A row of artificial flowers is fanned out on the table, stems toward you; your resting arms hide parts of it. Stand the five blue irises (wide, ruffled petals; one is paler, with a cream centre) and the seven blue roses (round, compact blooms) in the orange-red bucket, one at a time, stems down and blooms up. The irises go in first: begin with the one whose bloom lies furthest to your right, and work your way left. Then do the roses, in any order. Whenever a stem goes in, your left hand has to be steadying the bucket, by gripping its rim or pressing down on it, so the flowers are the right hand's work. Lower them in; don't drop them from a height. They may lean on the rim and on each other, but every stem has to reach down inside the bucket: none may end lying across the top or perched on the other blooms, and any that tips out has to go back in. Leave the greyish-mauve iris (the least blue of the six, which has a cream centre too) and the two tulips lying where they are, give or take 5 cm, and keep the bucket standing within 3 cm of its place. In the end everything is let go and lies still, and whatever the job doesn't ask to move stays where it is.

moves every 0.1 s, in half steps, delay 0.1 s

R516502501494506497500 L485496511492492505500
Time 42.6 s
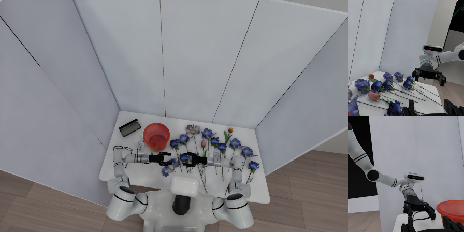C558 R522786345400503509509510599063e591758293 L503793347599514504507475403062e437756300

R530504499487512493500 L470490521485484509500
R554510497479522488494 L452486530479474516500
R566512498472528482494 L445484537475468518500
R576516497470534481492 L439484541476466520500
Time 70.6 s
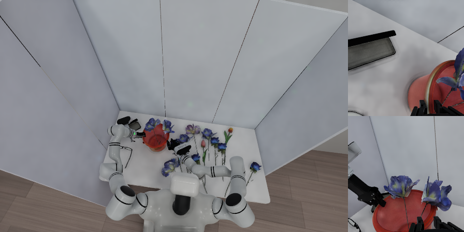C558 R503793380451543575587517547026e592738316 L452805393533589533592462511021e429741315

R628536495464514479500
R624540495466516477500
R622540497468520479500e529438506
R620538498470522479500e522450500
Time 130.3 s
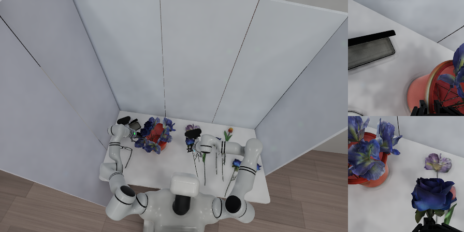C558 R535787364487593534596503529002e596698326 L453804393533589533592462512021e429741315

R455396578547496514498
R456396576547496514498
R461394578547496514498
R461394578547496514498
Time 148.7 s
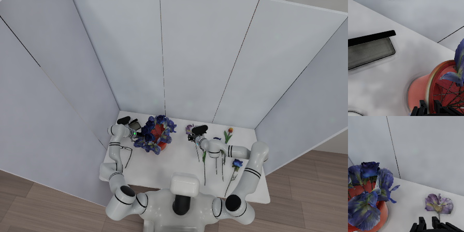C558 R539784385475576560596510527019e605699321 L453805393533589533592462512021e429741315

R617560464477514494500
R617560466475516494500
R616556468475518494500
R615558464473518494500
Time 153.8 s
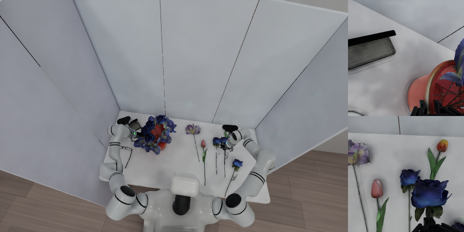C558 R596810372500599515600501492002e613706315 L453805393533589533592462512021e429741315

R417414543529494506498
R400412549533490507498
R400416551535490509498
R396418549537490509498
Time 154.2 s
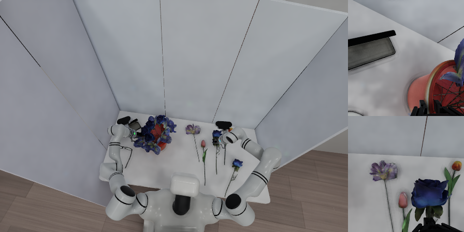C558 R578794379494594533600508497002e614697314 L453805393533589533592462512021e429741315

R396418549537490509498
R394414547535486509498
R396414545535488509498
R393412541533488509498
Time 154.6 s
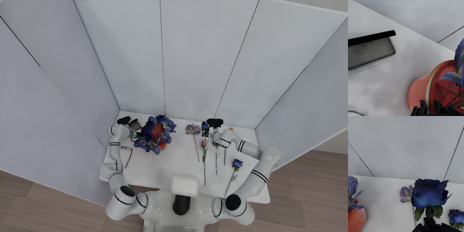C558 R557778389485583554599515505002e611692316 L453805393533589533592462512021e429741315

R393412537531488507498
R397410537531490507499
R396410533531488507499
R398408533529488508499
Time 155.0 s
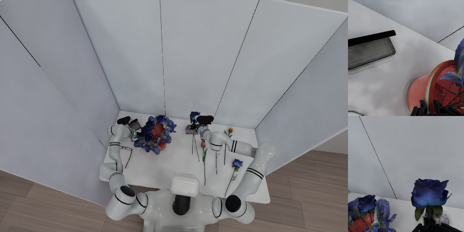C558 R536760396476567570597518515002e604692321 L453805393533589533592462512021e429741315

R396404531529488508499
R396406531529490508499
R394408529527490506499
R388418530526488504499e426488525
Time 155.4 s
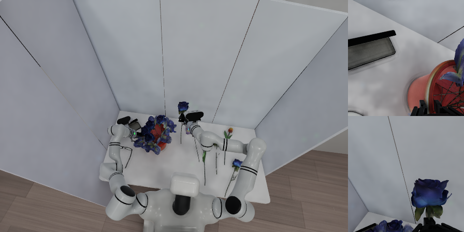C558 R516741403468551580595519526002e594692326 L453805393533589533592462512021e429741315

R380424531530488503499e418492521
R374458527530486499499
R370486527532484497499
R380534523528486498499
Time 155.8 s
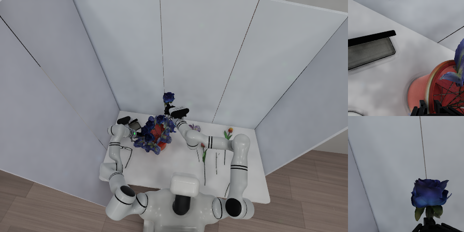C558 R494729411461532586592514536002e577694330 L453805393533589533592462512021e429741315

R389564520526488498499
R411586512522490496499
R430592506518490496499
R465586493503492494499
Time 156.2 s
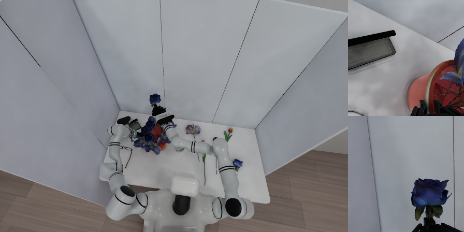C558 R475740416456516588590505544002e562710331 L453805393533589533592462512021e429741315

R494578482493496491499
R521574482481498488499
R532588475473498484499
R540584478469500485499
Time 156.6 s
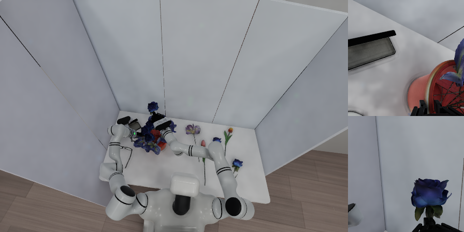C558 R474757412454527585588502547002e560716330 L453805393533589533592462512021e429741315

R540584478468500483499
R534576477471498485499
R530572477473498484499
R529560483477500486499
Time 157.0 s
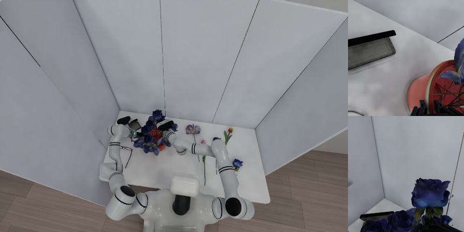C558 R481775407458550575588502548002e563712331 L453805393533589533592462512021e429741315

R523546488483500489499
R519534490487500493499e504506500
R517530492489500493499e504512500
R514520499492502497499
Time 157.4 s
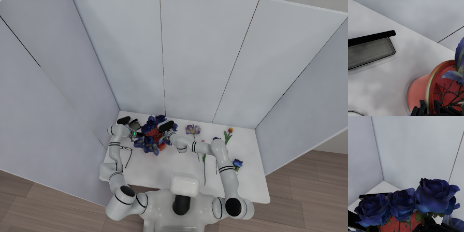C558 R484784404461562568587501549002e562711331 L453805393533589533592462512021e429741315

R508510501
R504502502
R504500502
R504500502
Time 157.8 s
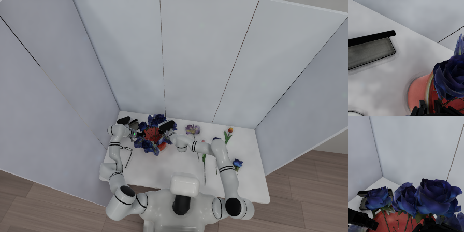C558 R485786403462564567588502548002e563711331 L453805393533589533592462512021e429741315

R504500504
R504500504
R502500502
hold
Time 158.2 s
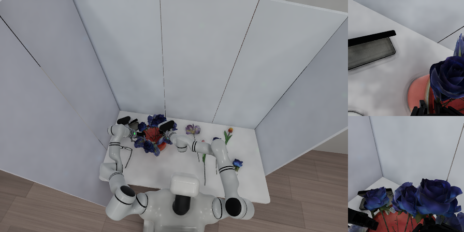C558 R485786403462564567588502548001e563711331 L453805393533589533592462512021e429741315

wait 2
R502500502502500500529
R502500500502500500529
R499500494500500500522
R497498492498500500505
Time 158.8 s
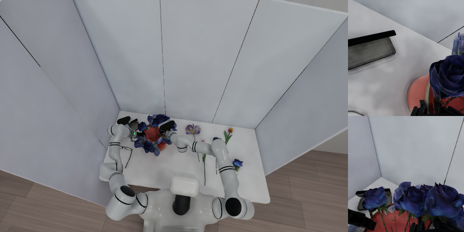C558 R486786404463564567588501548026e563711331 L453805393533589533592462512021e429741315

R512492473496500498500
R522484454492500497500e537484505
R524478452492502497500e535482505
R524476458494504499500
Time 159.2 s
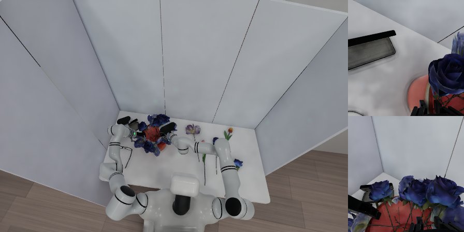C558 R489785396464567564588501548029e566709331 L453805393533589533592462512021e429741315

R504458451492506501500
R494438452488512503500
R506444455488514503500
R535462459488516501500
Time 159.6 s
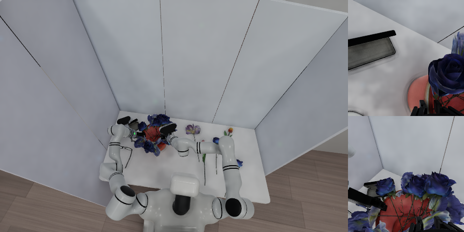C558 R491777386468572561591506542029e569702332 L453805393533589533592462512021e429741315

R577490467486518501500
R600504473486518501500
R625526483486518499500
R621532485488516499500
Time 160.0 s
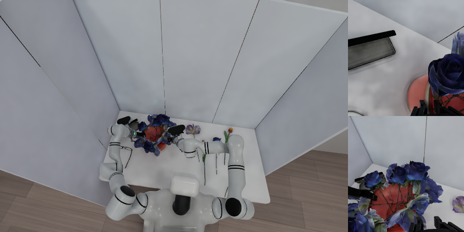C558 R506776379474579556595509530029e579698331 L453805393533589533592462512021e429741315

R624542491490516499500
R620544492490514499500
R620548496490514499500
R618548496490514499500
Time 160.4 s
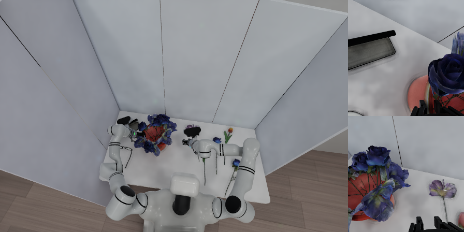C558 R531785376481583552597510520029e596699326 L453805393533589533592462512021e429741315

R618552496490514497496e563496462
R616554496488512497500e555496463
R614554500488514497500
R614556498488516497500
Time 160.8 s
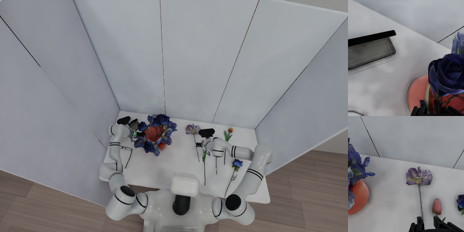C558 R555796375488588546599508511026e608699319 L453805393533589533592462512021e429741315

R610560496486516495500
R610562498483518493500
R598566499481518494500
R586572498479520494500e496552502
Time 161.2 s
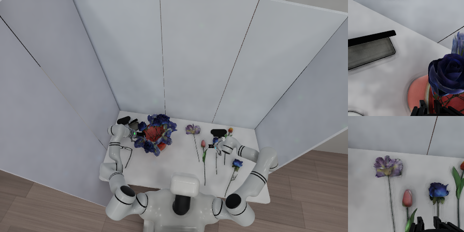C558 R579808376497593537600503499026e613702315 L453805393533589533592462512021e429741315

R554564495486516497500e494556503
R529558487490510499500
R507532491
R496510498
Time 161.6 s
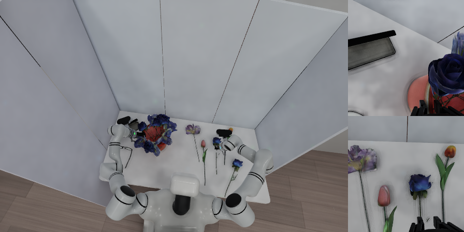C558 R590819375504596528599499490026e613710315 L453805393533589533592462512021e429741315

R494500501
R494500501
R494500503
R496500502
R496500502
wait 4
R499516514
R501530530
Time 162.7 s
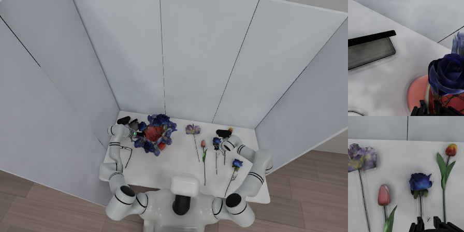C558 R590820376503596528599499490026e611712316 L453805393533589533592462512021e429741315

R495552537
R493566537498498502500
R490566521
R489558511
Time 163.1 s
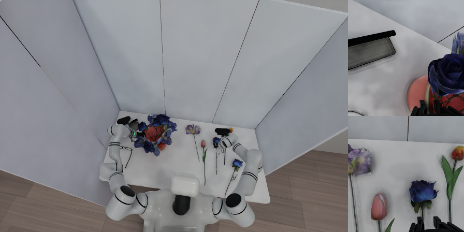C558 R591830383504596528600499491026e604721319 L453805393533589533592462512021e429741315

R492548505
R496540504
R496522500498502502474
R496508496498502502474
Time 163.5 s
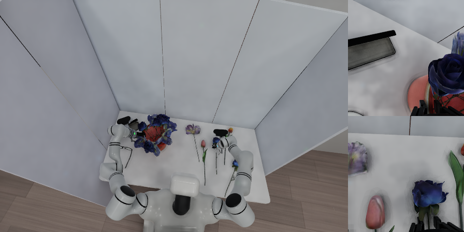C558 R591839385503596528600500491020e598729320 L453805393533589533592462512021e429741315

R500502498500500500485
hold
hold
R504500498
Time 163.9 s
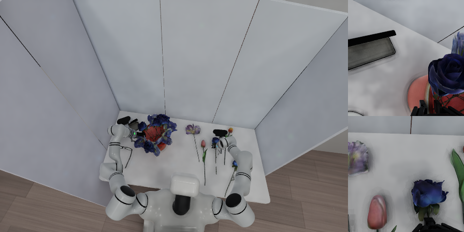C558 R590839385502596528600500491001e597729320 L453805393533589533592462512021e429741315

R504474498
R504446500
R511408507
R509384507
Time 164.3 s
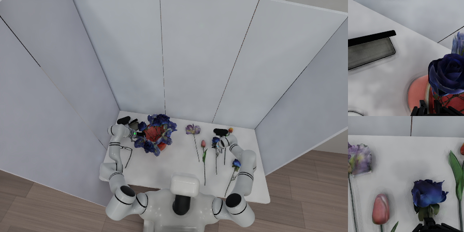C558 R589833384502596527600501490001e601724320 L453805393533589533592462512021e429741315

R511388509
R511402509
R506444505
R505478506e506496495
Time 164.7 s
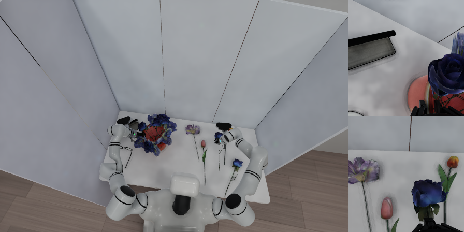C558 R590813385502596527600500491001e608710319 L453805393533589533592462512021e429741315

Re502508498
R500502496
R498502496
hold
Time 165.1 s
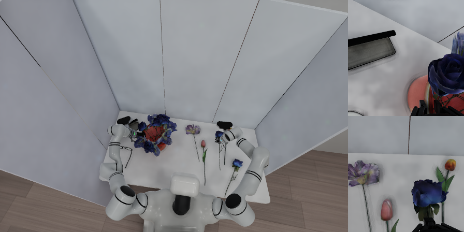C558 R590812385503596528600500490001e609710319 L453805393533589533592462512021e429741315

hold
hold
R472478504506498501499
R446456507512496505499
R417434517521490508499
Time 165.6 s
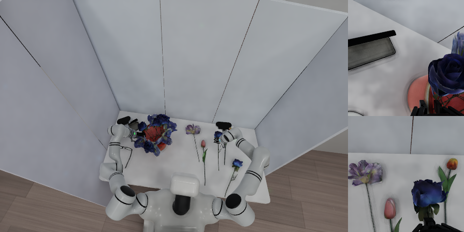C558 R586810385501596530600502491001e609708319 L453805393533589533592462512021e429741315

R406424522525490508499
R390422524525488510499
R390422524527488510499
R389424522527490510499
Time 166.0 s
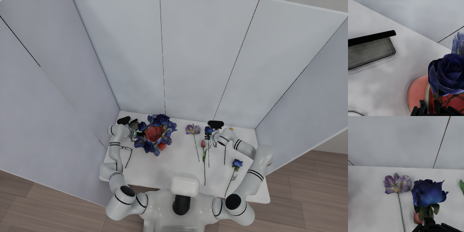C558 R565796388492589544599510497001e609702319 L453805393533589533592462512021e429741315

R387424522525488510499
R385426520525488510499
R383428516525488510499
R383428516525486510499
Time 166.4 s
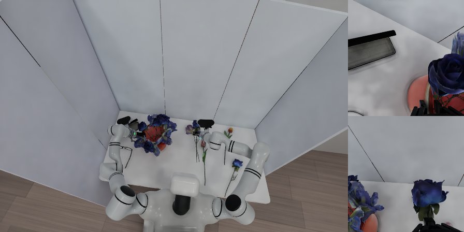C558 R543781392482579559598518506001e604700322 L453805393533589533592462512021e429741315

R383426518525486512499
R383426518527486512499
R383426516527484512499
R381428516525484512499e446498521
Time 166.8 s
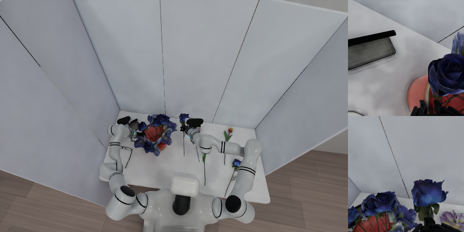C558 R519766396470565570595523519001e595701327 L453805393533589533592462512021e429741315

R383426518525484512499e441496519
R381426518529482510499
R381428518529482510499
R377432519531480509499
